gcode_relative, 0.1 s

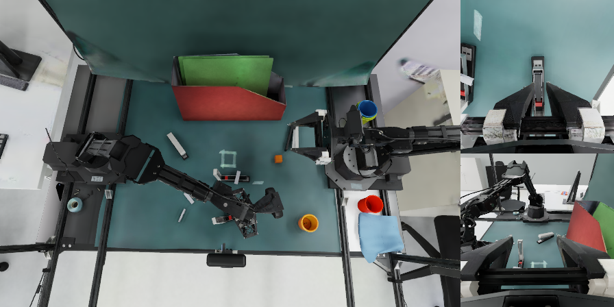R 1 -184 290, 0 100 -4, 100 1 3, 66. L -195 -63 53, 4 -12 -99, -95 -31 0, 15. Camera -268 -2 975, 30 -1 -95, 2 -100 1

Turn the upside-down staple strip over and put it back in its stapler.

T2 G91 G1 X-0.3 Y-0.5 Z0.7 A0.0 B0.0 C0.0 S14.2
